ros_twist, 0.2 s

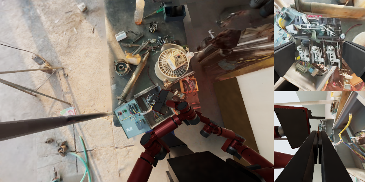R 408 11 219, 56 83 -1, -1 0 -100, 1. L 484 138 210, 23 32 -92, 80 -59 0, 76. Camera 467 270 1009, 12 -2 -99, -18 -98 0

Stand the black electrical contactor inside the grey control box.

right_twist: {linear: {x: -0.070, y: -0.204, z: -0.075}, angular: {x: -0.23, y: 0.10, z: 0.25}}
right_gripper: {position: 0.000}
left_twist: {linear: {x: 0.030, y: -0.006, z: -0.024}, angular: {x: 0.01, y: -0.01, z: -0.44}}
left_gripper: {position: 0.037}
